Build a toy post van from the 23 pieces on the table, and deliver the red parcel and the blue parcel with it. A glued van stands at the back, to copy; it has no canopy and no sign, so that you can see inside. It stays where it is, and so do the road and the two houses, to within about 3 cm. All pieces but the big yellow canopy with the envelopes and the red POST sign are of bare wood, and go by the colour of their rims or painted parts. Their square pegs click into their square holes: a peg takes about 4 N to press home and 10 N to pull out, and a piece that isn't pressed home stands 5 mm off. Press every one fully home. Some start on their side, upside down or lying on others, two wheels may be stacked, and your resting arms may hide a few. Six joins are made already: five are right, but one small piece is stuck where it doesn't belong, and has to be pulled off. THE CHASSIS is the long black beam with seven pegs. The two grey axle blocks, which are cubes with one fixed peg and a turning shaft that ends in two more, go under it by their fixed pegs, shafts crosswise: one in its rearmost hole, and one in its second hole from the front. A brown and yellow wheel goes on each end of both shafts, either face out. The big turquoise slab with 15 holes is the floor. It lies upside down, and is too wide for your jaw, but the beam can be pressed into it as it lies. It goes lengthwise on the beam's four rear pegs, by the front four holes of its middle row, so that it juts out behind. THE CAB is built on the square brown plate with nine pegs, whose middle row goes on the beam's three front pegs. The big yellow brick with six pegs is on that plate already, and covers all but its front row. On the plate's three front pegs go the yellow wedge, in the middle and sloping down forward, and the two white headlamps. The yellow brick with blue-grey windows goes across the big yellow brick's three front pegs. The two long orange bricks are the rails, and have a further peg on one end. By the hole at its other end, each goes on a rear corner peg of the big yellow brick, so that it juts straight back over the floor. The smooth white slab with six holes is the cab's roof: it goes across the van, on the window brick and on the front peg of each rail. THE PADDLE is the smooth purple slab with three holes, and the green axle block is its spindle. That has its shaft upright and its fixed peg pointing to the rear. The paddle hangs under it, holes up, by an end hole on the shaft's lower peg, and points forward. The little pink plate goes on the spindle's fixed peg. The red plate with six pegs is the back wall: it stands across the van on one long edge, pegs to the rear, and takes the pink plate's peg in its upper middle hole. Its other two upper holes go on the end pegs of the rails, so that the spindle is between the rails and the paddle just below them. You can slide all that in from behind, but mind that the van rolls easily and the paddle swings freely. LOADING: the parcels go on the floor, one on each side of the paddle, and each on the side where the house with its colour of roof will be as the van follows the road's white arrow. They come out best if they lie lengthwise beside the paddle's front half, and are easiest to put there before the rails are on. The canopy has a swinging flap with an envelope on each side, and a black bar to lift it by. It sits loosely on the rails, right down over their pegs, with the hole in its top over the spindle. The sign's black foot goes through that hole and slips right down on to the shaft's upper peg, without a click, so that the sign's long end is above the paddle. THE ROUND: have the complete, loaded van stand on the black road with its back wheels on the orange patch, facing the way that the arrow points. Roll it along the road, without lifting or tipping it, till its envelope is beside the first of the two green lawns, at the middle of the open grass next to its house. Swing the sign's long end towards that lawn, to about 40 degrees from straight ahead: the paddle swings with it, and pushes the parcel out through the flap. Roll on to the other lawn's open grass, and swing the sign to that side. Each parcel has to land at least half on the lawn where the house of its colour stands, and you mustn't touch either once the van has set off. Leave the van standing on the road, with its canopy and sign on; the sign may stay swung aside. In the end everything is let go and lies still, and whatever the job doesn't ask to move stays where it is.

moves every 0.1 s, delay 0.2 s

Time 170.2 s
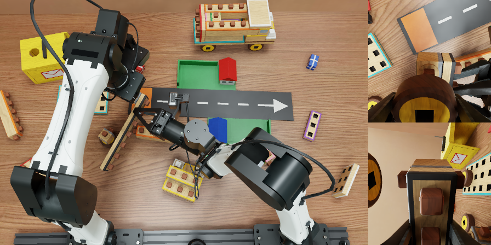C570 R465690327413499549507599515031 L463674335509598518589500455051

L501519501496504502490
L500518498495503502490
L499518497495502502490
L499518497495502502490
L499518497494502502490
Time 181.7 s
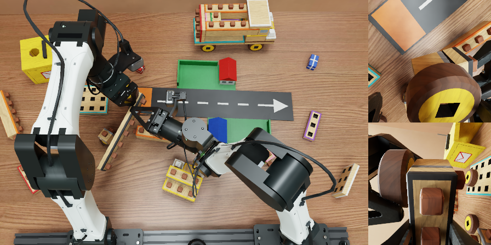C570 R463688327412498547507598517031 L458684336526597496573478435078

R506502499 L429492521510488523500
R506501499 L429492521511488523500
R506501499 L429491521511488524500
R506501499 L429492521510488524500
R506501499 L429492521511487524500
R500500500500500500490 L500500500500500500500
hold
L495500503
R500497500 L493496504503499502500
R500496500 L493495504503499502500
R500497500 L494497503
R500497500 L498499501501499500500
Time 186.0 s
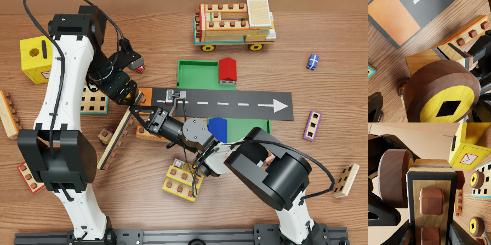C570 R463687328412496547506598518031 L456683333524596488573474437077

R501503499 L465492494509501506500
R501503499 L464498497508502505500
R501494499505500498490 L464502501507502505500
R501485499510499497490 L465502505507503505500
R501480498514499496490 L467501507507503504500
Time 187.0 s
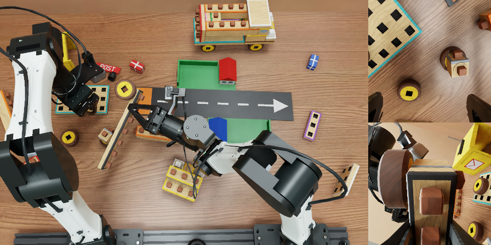C570 R463680327411494545511593534031 L428693333511599496576489436077

R500477501519498496490 L472515519503502503500
R499475501520498496490 L472512525505502504500
R499475501521498496490 L471508531507502505500
R499477501520498496490 L473506533507502505500
R499477501520498496490 L474508534507502505500
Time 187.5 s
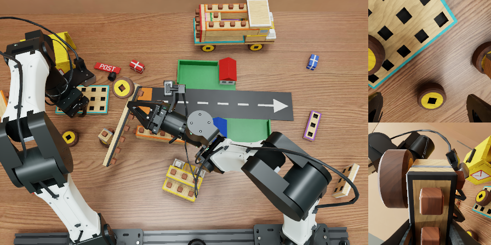C570 R464674327409490541515584553031 L418705338507600493576490436077

R499478501521498496490 L476510537507501505500
R499479501520498497490 L478508537506501505500
R499478501523498496490 L484499527506501504500
R499477501525498495490 L489491518506501503500
R500476501527497494490 L493484514507500502500
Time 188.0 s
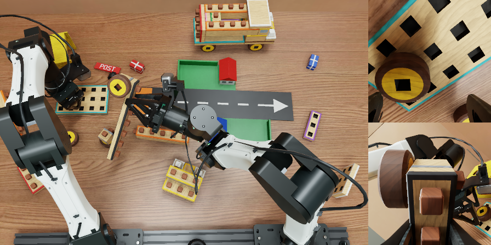C570 R464667327408487536518569570031 L411716347502600493576494435077

R500476500529497494490 L494483514507500501500
R500478499529497494490 L494484514507500501500
R499481498529497494490 L494483514507500501500
R499483498529497494490 L496487510505500501500
R499484499530497494490 L499491506503500500500
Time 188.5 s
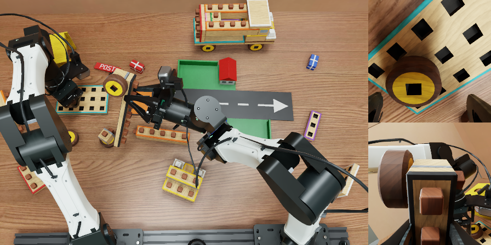C570 R464661327405484528519543588031 L409714349501600496576497435077

R499486500530497494490 L501494503
R500487499530497495490 L501495502
R500490499530497495490 L501497501
R500493499529497494490 L501497501
R499496500529497494490 L502499500
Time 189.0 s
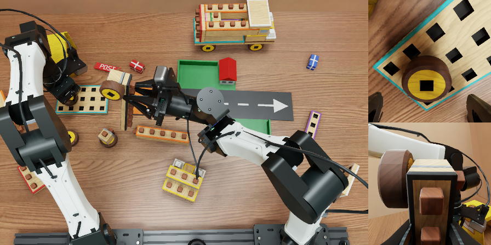C570 R464657326403484519517509598031 L408712351500600499576500435077

R499498500529497494490
R499500501530497494490
R499504501529497494490
R499506501529497494490
R499510502529498494490
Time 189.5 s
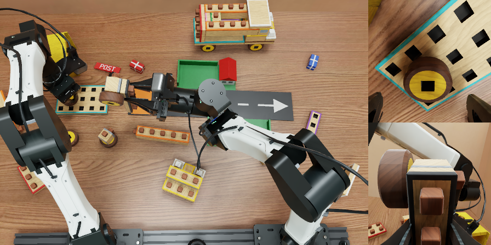C570 R464656325401487509512475596031 L409712351500600500576500435077

R499513503529498494490
R499515504528498494490
R498519504528497493490
R498522504528497493490
R498525504528497493490
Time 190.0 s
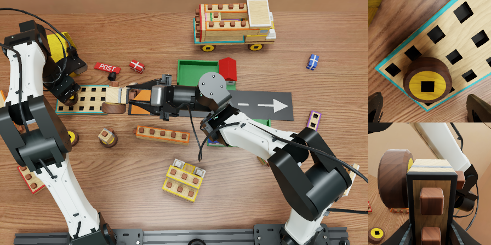C570 R464658324400493502506444583031 L409712351500600500576500435077

R498528505528497494490
R498531506528497494490
R497535507528497493490
R497538507527497493490
R497538507528497493490
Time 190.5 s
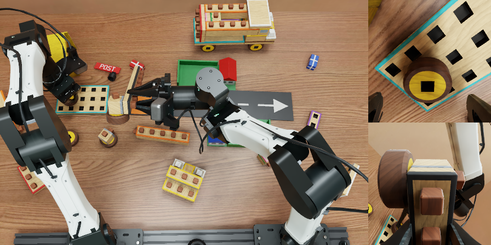C570 R465665324400501498498420560031 L409712351500600500576500435077

R498539506528497493490
R498540506528497494490
R499541506527497494490
R499542506523497494490
R499539505519498494490
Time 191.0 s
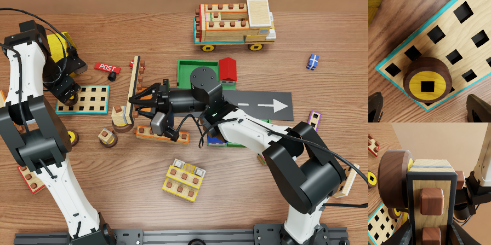C570 R464675324401510496490405529031 L409712351500600500576500435077

R500536505515498495490
R500533505512499495490
R500533505508499495490
R500532505506500496490
R500532505505500496490
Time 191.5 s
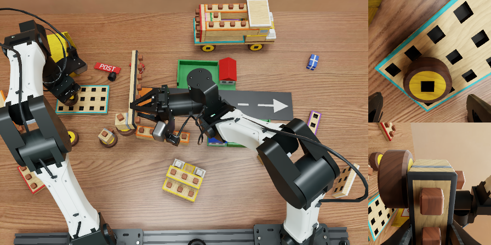C570 R464681325401514496486401507031 L409712351500600500576500435077

R500532504504500496490
R500531504504500496490
R500529503502500496490
R501526502500500496490
R501524502499501496490
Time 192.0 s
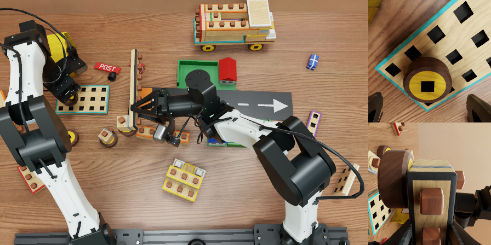C570 R464684325401516497484401498031 L409712351500600500576500435077

R501524502497501497490
R500524502497501497490
R501524501496500497490
R501521500496500497490
R501512500
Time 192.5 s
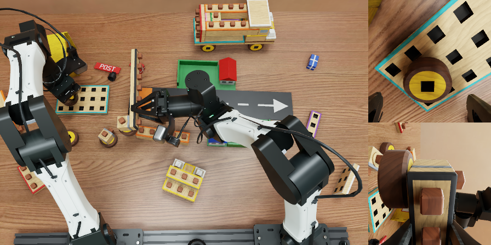C570 R464687326402517497483402498031 L409712351500600500576500435077

R501505500
R501503500
R501503500
R501502500
hold
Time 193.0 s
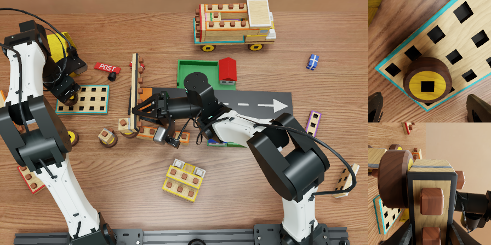C570 R464690326402519497481402500031 L409712351500600500576500435077

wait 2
L500506498
L501512496
L501512497501500501500
L500510500
L499508502
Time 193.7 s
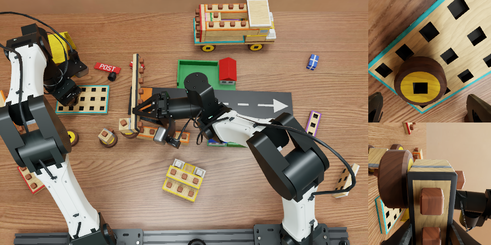C570 R464690326402519497481402500031 L409715349501600498576498435077

L498507503
L498508503
L498505503
L497506504
L497508506
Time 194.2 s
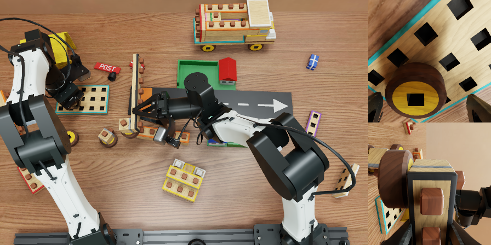C570 R464690326402519497481402500031 L410718349501600499576499435077

L497509506
L498508504
L498508503
L498508503
L498509503
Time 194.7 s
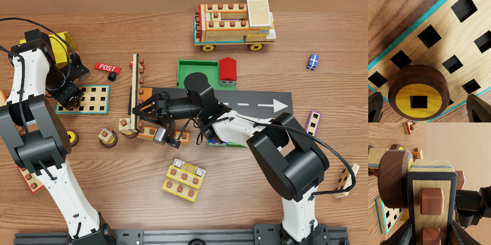C570 R464690326402519497481402500031 L409718349500600500576500435077

L498508503
L498508502
L499508501
L499508501
L499506500
L499503501
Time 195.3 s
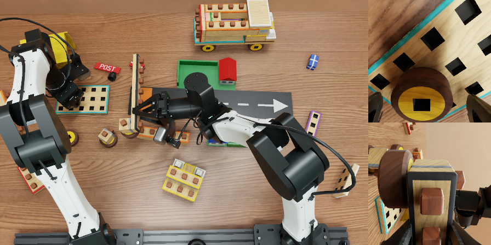C570 R464690326402519497481402500031 L409719350500600500576500435077

hold
L499499501
L498499501
L499499501
L499499501
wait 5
L500499501500500500460
L500499501500500500460
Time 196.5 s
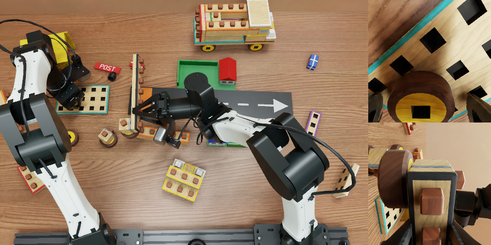C570 R464690326402519497481402500031 L409720350500600500576500435077

L500499501500500500481
L500500499500500499488
L500500499500500499488
L501500499500500499488
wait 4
L500493501
L500487502
L503479501500497499490
L507475498500493498490
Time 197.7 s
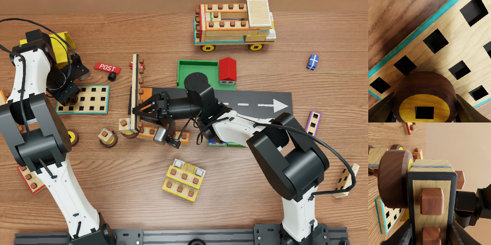C570 R464690326402519497481402500031 L409718351500600500576500435050

L517466491500488497490
L525455487501484497490
L531443483503481498490
L538437481505481498490
L543442474503482498490
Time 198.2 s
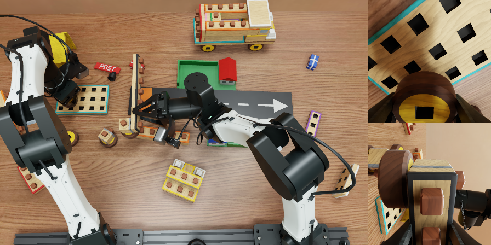C570 R464690326402519497481402500031 L413709345503600494584494446050

L545451468501482496490
L546458466500481496490
L546460465500481496490
L543464467500482496490
L540468469500483496490
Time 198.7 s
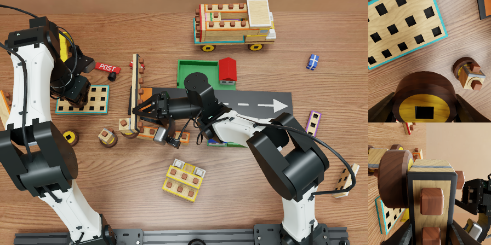C570 R464690326402519497481402500031 L429690335507600496593492463050

L535474472500485497490
L535478471499484497490
L534481471499485497490
L531483473499485496490
L525486477499488497490
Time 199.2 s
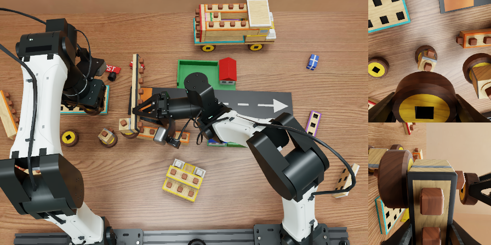C570 R464690326402519497481402500031 L442680325510599497597489479050

L522491480499488497490
L520495482499489497490
L518496483499490497490
L516496485499492498490
L514496486500493498490
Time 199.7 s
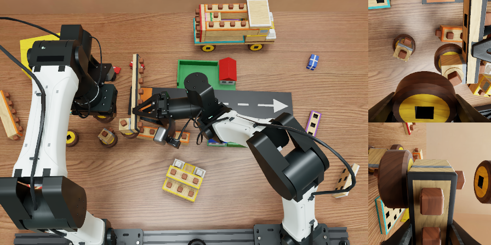C570 R464690326402519497481402500031 L450677320514599497599486493050

L513497487500494498490
L512496487500494498490
L512496488500494499490
L511497489501495499490
L508497491501497499490
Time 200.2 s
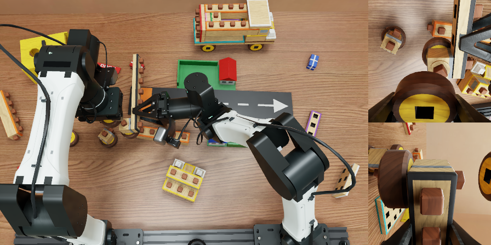C570 R464690326402519497481402500031 L454677317515599496599485500050

L505497493
L504497494
L504497494
L504497494
L503497495
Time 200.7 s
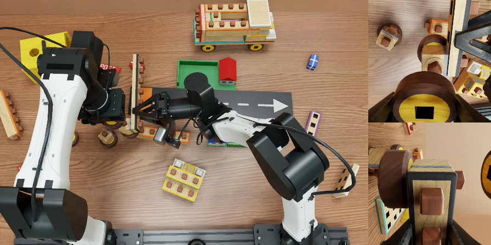C570 R464690326402519497481402500031 L455676316515599496599485503050

L502499497
hold
hold
hold
hold
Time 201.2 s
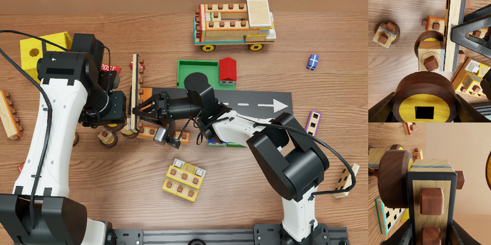C570 R464690326402519497481402500031 L456676314516599497599484503050

hold
L501503501499493500490
L502505503498487500490
L502507503497482500490
L502508503496479500490
L502509503495478500490
L502510503495477500490
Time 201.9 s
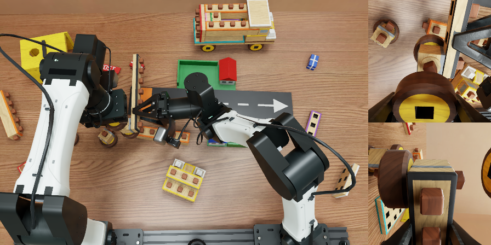C570 R464690326402519497481402500031 L456677315516599499597484516050

L502508503496483500490
L501509502495483500490
L501510503495482500490
L501511503495482500490
L501510502495487500490
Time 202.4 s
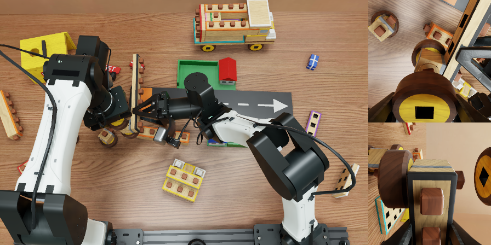C570 R464690326402519497481402500031 L457679317517599500591485539050

L501508501496492500490
L500507501496496500490
L500507501497498500490
L499506501497499500490
L499507501497499501490
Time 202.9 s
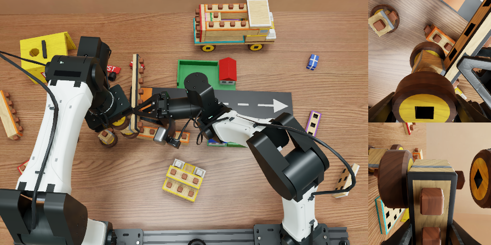C570 R464690326402519497481402500031 L458680317517599500586485549050

L499506501
L499504501
hold
hold
hold
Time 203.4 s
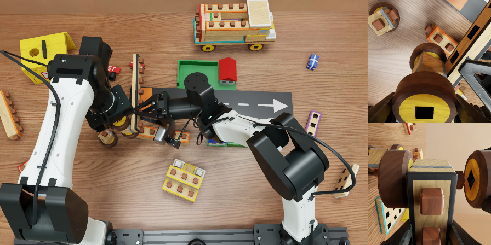C570 R464690326402519497481402500031 L458682317517599498586486550050

hold
L500501500
L501501500500502500490
L501502500
L501503500
L501503500
L500503499
L500503499
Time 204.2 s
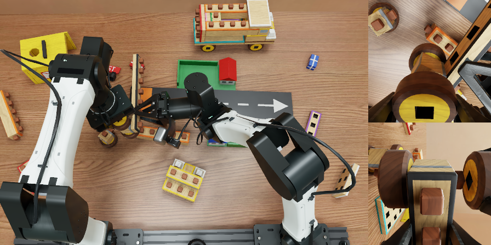C570 R464690326402519497481402500031 L458682317517599498586486550050

L500503499
L500503500
L500502500
L500503499
L500504499
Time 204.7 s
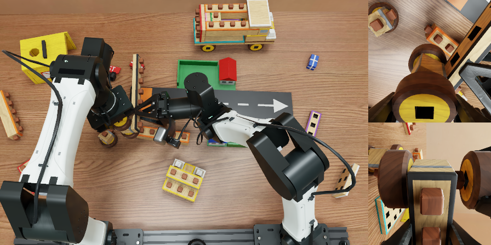C570 R464690326402519497481402500031 L458683317517599498586486550050

R499497500501500500490 L501505498
R499495500502500501490 L501505498499501500490
R499494500 L500503498
R499495500 L500502499
R499495500 L500502499
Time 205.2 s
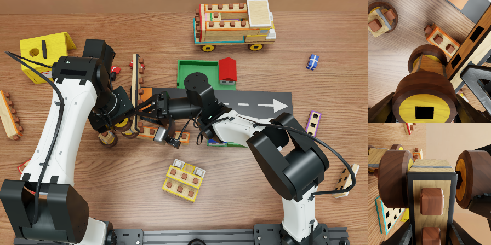C570 R464690326402519497481402500031 L458684317517598497586486549050

R499495500 L500502499
R499495500
R499495500
R499495500
R499495500
R499495500
R499496500
R499496500
R499496500
R500496500
R500496500
R500497501
R500497501
R500497501
R500497500
R500497500
R500497501
R500497501
R499496500 L501504499
R499494500 L502508499
R499490500501499502490 L502508498
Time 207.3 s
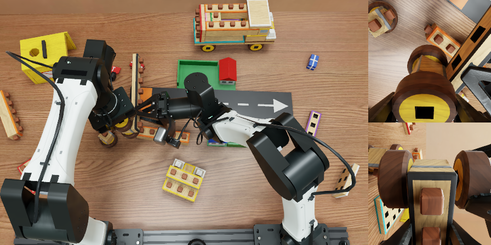C570 R464690326402519497481402499031 L458685317517598497586486549050

R498485500502498504490 L501506497
R498485500502498504490 L501503497
R498485500502498503490 L501503497
R498488499501499503490 L501502497
R498491499501499502490 L501501497
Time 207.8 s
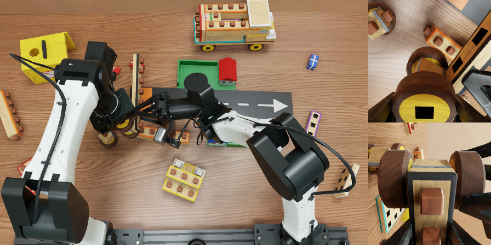C570 R464691326402519497481402499031 L459687317518598497586486549050

R499493500 L500500498
R500495501500499501490 L500499498
R500498500499499500490 L500498500501499500490
R500500500 L500497500
L500497500
L500497500
L500497500
L500497500
L500497500
L500497500
L500497500
L501497500
L501497500
L500497500
L500498501
hold
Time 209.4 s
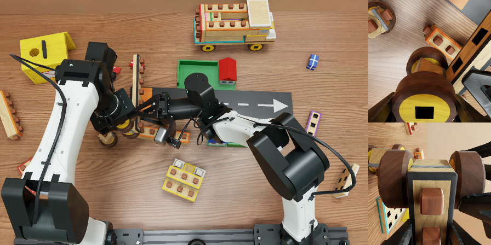C570 R465691326402519496481402499031 L459686317518598498586486549050

hold
hold
L500499500500500500528
L500499501500500500528
R499502500 L500499501500500500517
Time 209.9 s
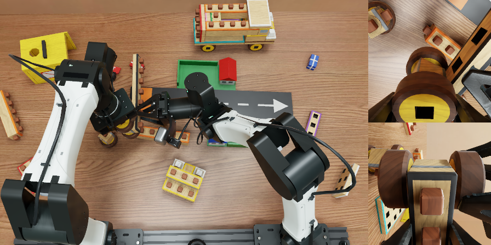C570 R465690326402518496482402498031 L459686317517598498586486549068

R499505497
R500505497
R500505498
R500505498 L501497503
R500504498 L500494504
R500504499 L499489505
R500504498 L499484506
R500504499 L496474505
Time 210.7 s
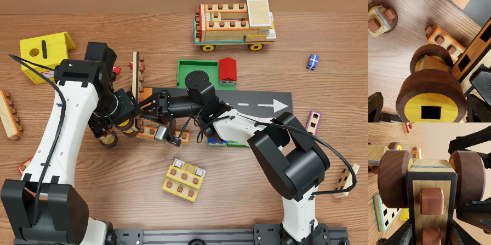C570 R465690327402518497482402499031 L459685317517599498586486549077

R500504499 L494465506
R500504499 L493465507
R501504499 L502468516504499492500
R500504499 L510471522505497485500
R500504499 L512480519504498485500
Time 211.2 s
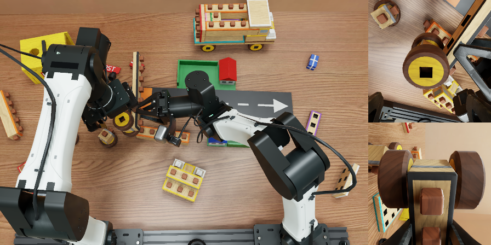C570 R465690327402518497482402499031 L458671318518598499585485550077

R511496492495503502490 L515484514503498484500
R521488484492505504490 L517485511502498483500
R529478480488507506490 L519483512503498482500
R531463483489508509490 L521484511502498481492
R532458484489509510490 L522486510502498480492
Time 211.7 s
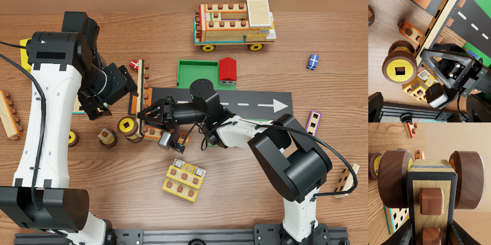C570 R469691320401517498483402506031 L463664323535593506580467551077

R534464487487510508490 L522487509502498480500
R524476495490508505490 L515490508501498485500
R524476495490508506490 L516492505501498485500
R528475493491509507490 L517494503501499483500
R534471488489510508490 L520494501501499481500
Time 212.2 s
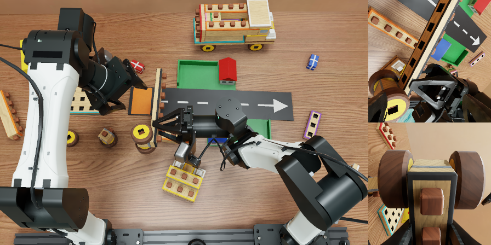C570 R479680312400507503494402519031 L470660325552585508571451551069

R524474495492508506490 L515493498500499485500
R524475495492508506490 L516490495501499485492
R527476493490509506490 L518491493502500483492
R533473488489510508490 L521492492502500481500
R534469487488510509490 L523493489501501480500
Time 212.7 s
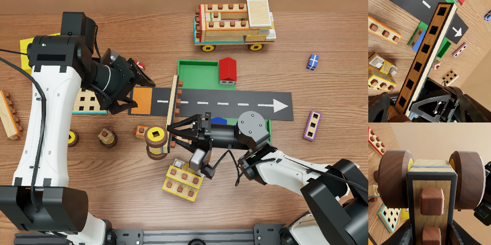C570 R490672305401501510502405530031 L476660325566575509562440551062

R535472488487511509490 L523493487500502479500
R534474489486511508490 L523494485500503479500
R524482496490509506490 L527495480500504476500
R513489503494507504490 L531496475500506474500
R506498508495505502490 L530496471498507473500
